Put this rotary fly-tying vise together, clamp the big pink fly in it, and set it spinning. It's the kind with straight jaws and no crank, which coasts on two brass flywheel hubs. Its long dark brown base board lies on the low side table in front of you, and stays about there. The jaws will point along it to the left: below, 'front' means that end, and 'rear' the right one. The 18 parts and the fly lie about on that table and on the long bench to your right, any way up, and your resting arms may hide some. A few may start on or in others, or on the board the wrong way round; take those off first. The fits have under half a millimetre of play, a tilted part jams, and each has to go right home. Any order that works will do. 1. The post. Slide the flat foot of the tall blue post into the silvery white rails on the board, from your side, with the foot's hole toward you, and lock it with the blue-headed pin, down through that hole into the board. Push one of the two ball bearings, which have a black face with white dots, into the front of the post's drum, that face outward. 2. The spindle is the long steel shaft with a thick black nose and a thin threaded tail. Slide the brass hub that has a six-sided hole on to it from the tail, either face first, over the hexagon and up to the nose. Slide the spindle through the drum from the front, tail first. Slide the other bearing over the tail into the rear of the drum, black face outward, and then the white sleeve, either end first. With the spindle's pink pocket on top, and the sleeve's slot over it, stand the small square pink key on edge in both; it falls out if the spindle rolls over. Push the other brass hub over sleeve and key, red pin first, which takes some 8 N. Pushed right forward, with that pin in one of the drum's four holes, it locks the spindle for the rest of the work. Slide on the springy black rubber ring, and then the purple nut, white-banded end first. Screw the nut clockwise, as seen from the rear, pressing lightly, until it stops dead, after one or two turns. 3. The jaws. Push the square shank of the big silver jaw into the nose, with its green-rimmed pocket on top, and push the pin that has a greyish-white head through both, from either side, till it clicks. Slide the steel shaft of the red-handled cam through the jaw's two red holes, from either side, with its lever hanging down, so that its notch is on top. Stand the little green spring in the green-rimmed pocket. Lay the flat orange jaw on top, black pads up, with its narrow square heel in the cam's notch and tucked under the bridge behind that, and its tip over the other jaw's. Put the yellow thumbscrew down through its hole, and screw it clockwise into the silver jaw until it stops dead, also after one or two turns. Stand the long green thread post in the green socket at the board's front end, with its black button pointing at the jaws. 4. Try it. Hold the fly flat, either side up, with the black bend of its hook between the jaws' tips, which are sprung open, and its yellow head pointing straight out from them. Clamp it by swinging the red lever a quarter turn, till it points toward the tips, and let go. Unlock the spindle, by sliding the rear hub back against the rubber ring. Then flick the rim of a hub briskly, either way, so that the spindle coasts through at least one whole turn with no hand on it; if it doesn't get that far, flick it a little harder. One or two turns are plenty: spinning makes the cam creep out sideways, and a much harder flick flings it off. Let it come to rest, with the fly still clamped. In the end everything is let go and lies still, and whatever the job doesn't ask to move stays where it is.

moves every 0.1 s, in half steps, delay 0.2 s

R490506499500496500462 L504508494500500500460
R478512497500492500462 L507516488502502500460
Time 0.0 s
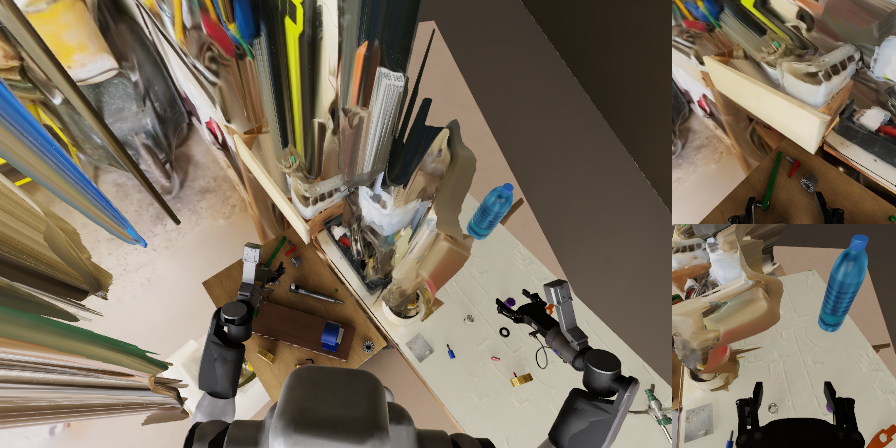C562 R613741328473560576595503532070e604744216 L452771364515558580598502481070e425763239

R470516496500490502474 L511522483502502500465
R470516496500488502492e507480474 L511524481500502502484
R472516495500488502500e512472467 L511522483502502502494
R476522493496490498500 L509522484e481490477
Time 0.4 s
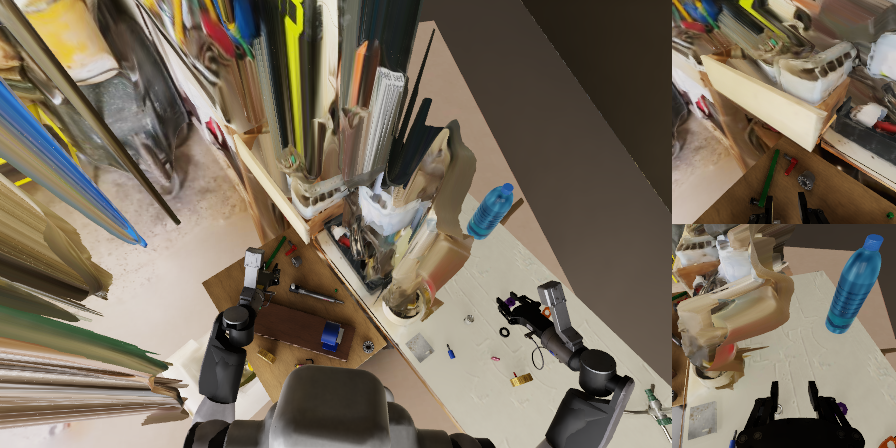C562 R609743328468558575593503537033e603744214 L453774362515557581598502480027e424762235

R476520493498490500500 L509524482e481488477
R476514495500490500500 L509522484500502500500
R474514495500492502500e509476480 L511520483502502500500
R472516495500490502500e511472477 L509524484
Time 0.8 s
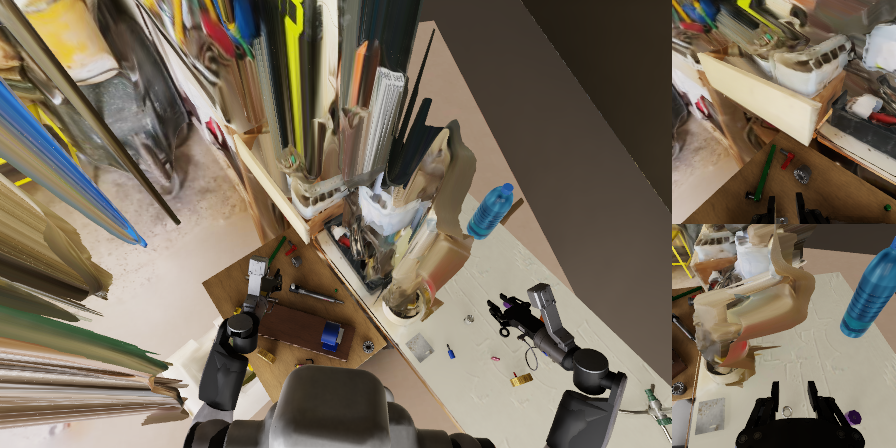C562 R604746327463559572590503544032e605741211 L455777359515556582598503480024e422761231

R474524491496490498500 L509526482500502502500
R474520495498490500500 L509526482
R472516495500488500500 L509526482500502500500
R472516495500488500500e509482490 L509526484502502500500
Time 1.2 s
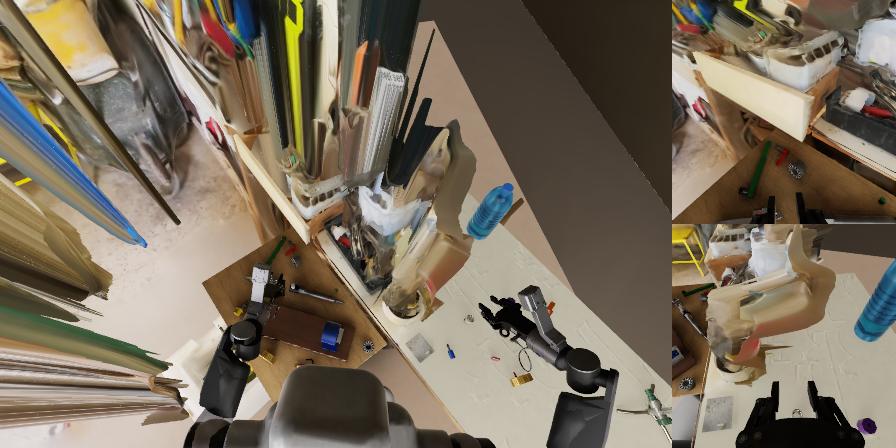C562 R599749326458558570587503549032e606737208 L457780357516554582598503478024e421760227

R474516495500490500500e511478487 L509526484
R478518493498492500500 L509524484500502502500
R474516493498490502500 L507522484
R472514495500490500500 L507524482500502502500
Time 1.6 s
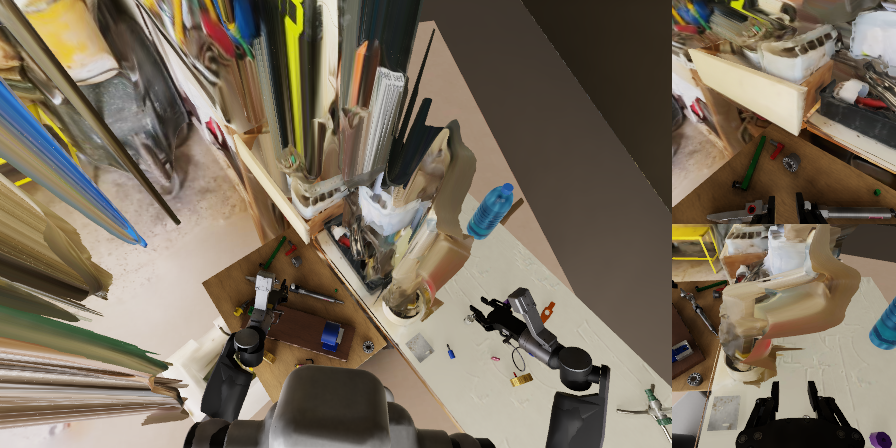C562 R594751326453557567583503556032e607735206 L459784354517553583597504478024e421758223

R472516495500490500500 L509526482
R472516495500488500500e512482497 L509526482500502500500
R472516495500488502500e514478497 L509526484502502500500
R474518495498490500500 L509526482
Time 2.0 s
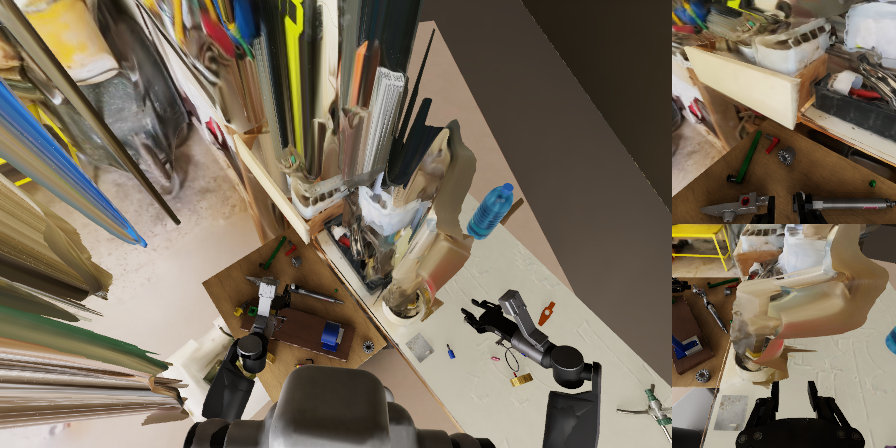C562 R588753325448557564579503561032e607734206 L461788351518552584597504477024e420757220

R474518495498490500500 L511526481500502502500
R476514495500490500500 L509522484
R476514495500490500500 L506520492
R476516495500490500500 L504518500500502500500
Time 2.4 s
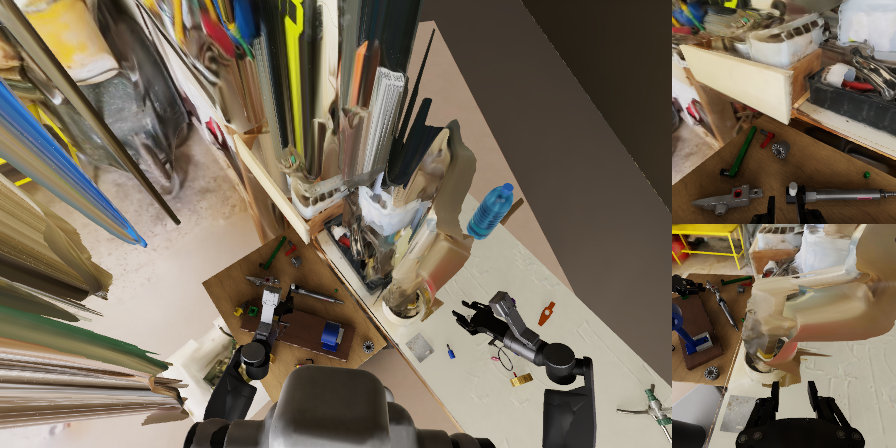C562 R583756324443556560574503567032e609732206 L463792348519551584597505476024e420756218

R474516495500490500500e512484503 L504514504
R474514497500490502500e514482505 L506512506
R474518493498490500500 L506512506
R474518495498490500500 L506512506
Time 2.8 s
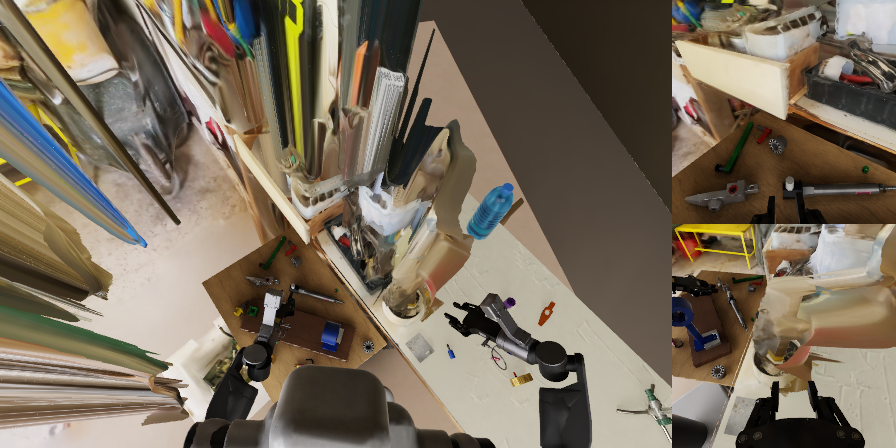C562 R578759324439556556569503572032e610731207 L464795348519551584597505475024e420756218

R472516495500488500500 L506512506
R476512497500490500500 L506512506502500500500
R476512497500492500500 L504506504
R476514497500490500500 L502504500
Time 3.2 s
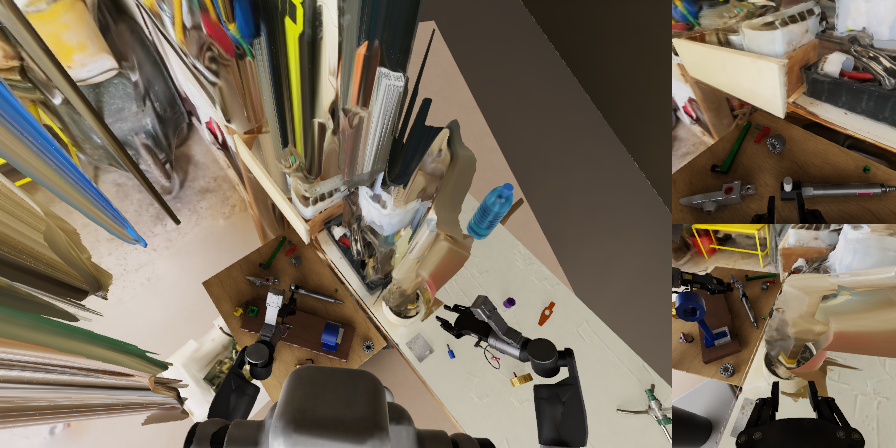C562 R572762323435556551564504577032e612729208 L465797349519550584597505475024e421757219

R474514495500488502500
R474514497500490500500
R474514497500490500500
R472512497502488500500e515486515
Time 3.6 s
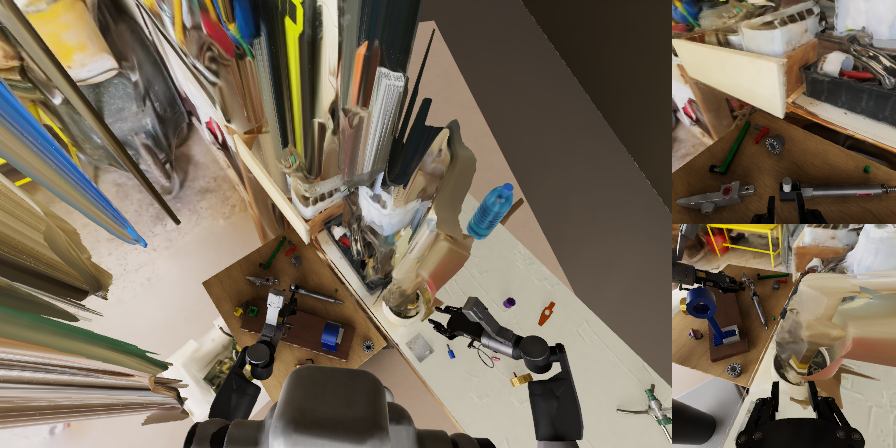C562 R567765322431555547558504581032e614728210 L465798349519550584597505475024e421757219

R474514497502490500500e515486515
R478514495500490500500
R476514495498490502500
R476512497500490500500
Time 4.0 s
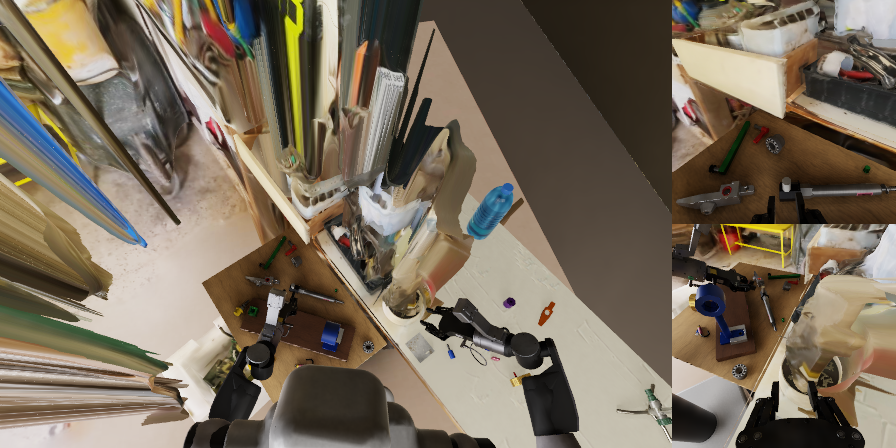C562 R562767321428555543552503585032e616727213 L465798349519550584597505475024e421757219

R474512497500490500500
R474514497500490500500
R474514497502490500500
R474514497502490500500
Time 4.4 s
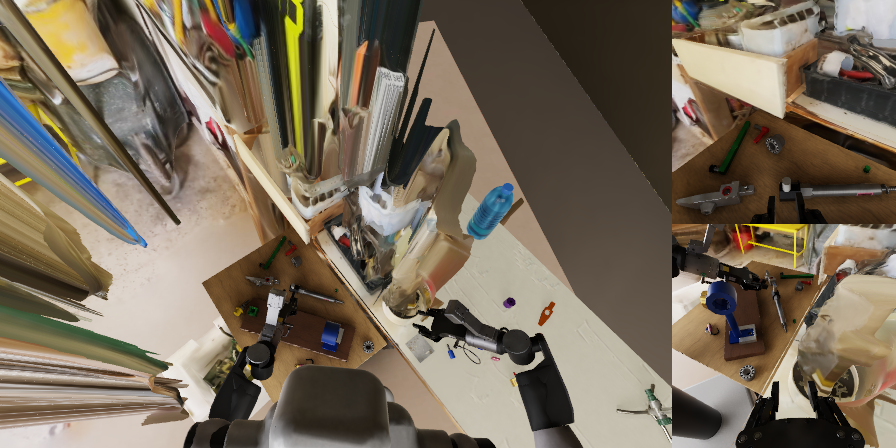C562 R557770320425554537546504589032e618726216 L465798349519550584597505475024e421757219

R474514497500490500500
R478512499500490500500
R478510499502490500500
R478512499502490500500
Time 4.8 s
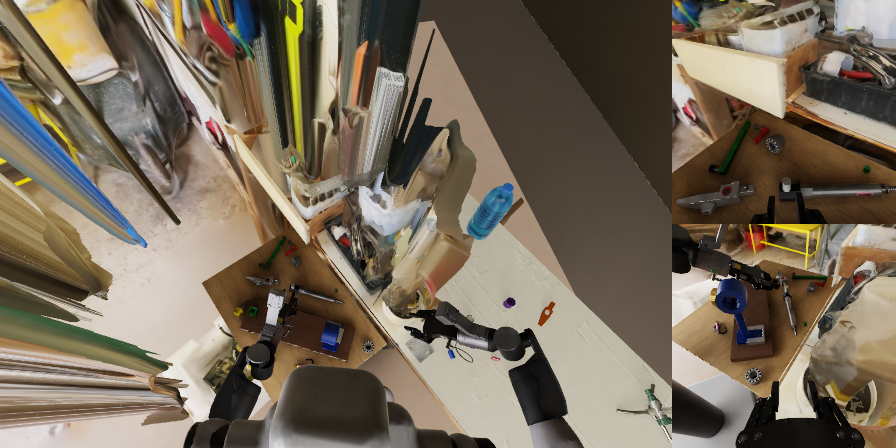C562 R551773320422554532540504592032e619726220 L465798349519550584597505475024e421757219

R474512497500490500500
R474512497500490500500
R474512497502488502500
R476512497502488502500
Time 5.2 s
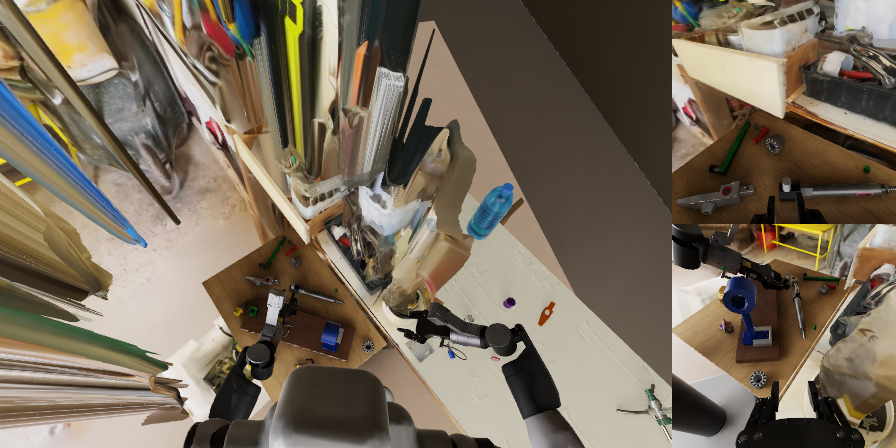C562 R546775319420553527534503594032e619727224 L465798349519550584597505475024e421757219

R474512499500490500500
R476510501500492500500
R476510499502492502500
R474510499502490502500
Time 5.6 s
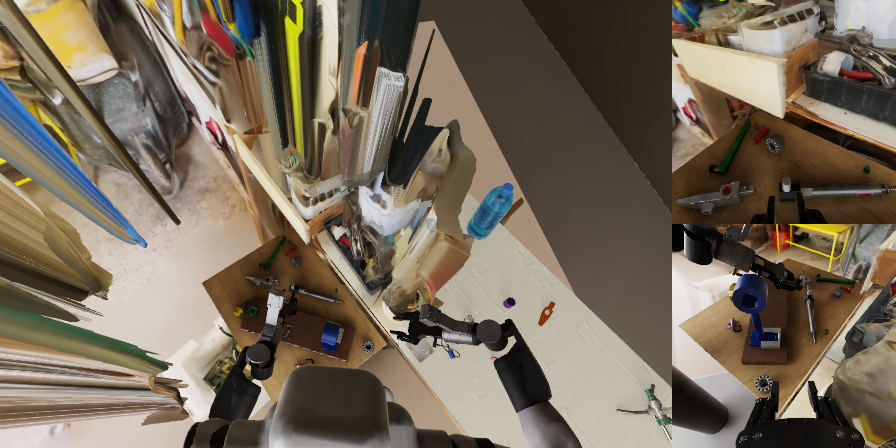C562 R541778318418553521526503596032e619730228 L465798349519550584597505475024e421757219

R472512497500490502500
R472510499500490502500
R474512497500490500500
R474510499502490500500
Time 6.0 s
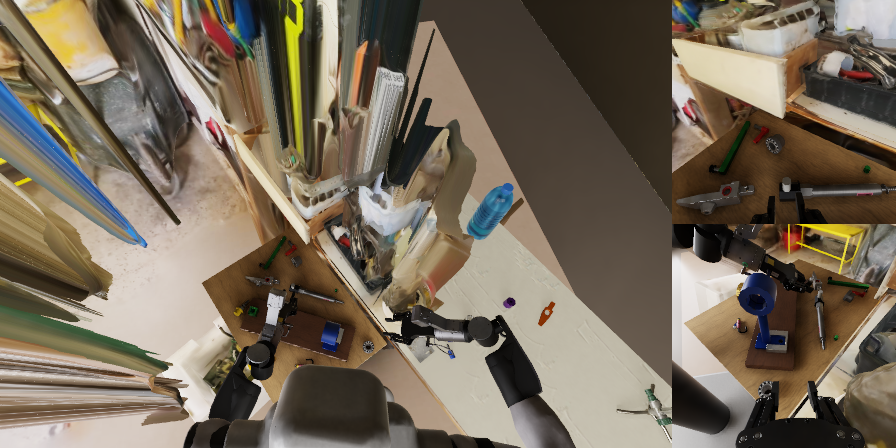C562 R536781317416552515520503598032e617734232 L465798349519550584597505475024e421757219

R472510499502490502500
R474510499502490502500e497504524
R474510499500490502500e499502526
R478512499500490500500
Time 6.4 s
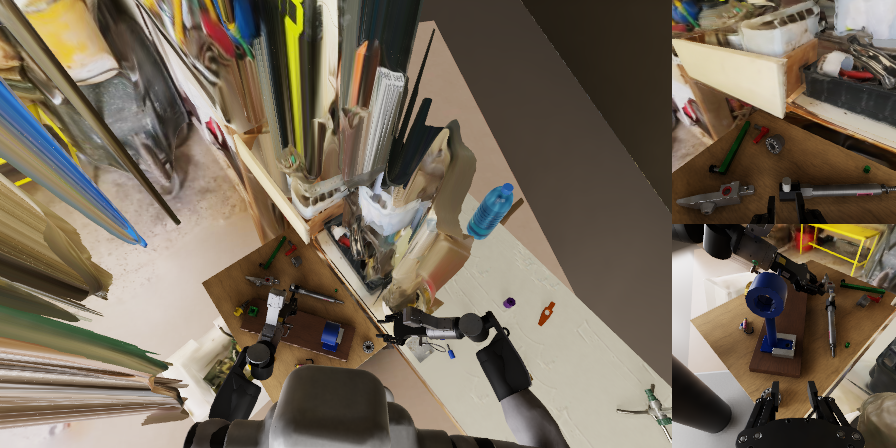C562 R531783317415552510513502599032e615737235 L465798349519550584597505475024e421757219

R476512499502490500500
R472512497502490502500
R472512497500490502500
R472512497500490502500e495504528
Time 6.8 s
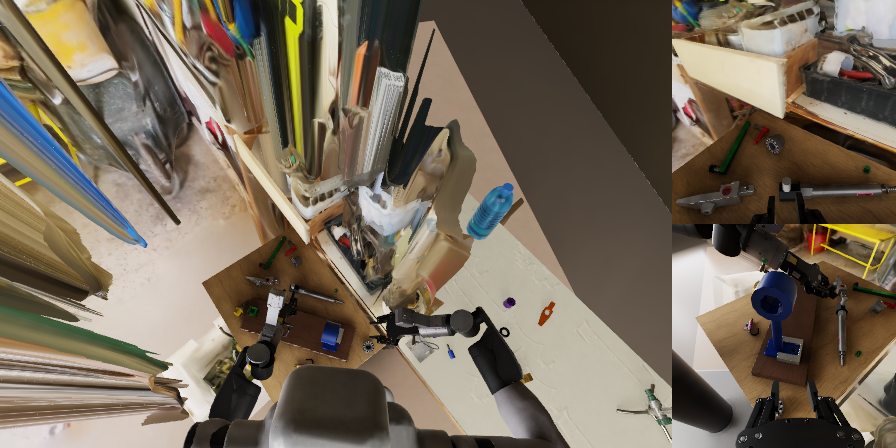C562 R526786316414552504506502600032e614739240 L465798349519550584597505475024e421757219

R472512499502490502500e498500532
R478512499502490500500
R478510499500490500500
R474510497500490500500
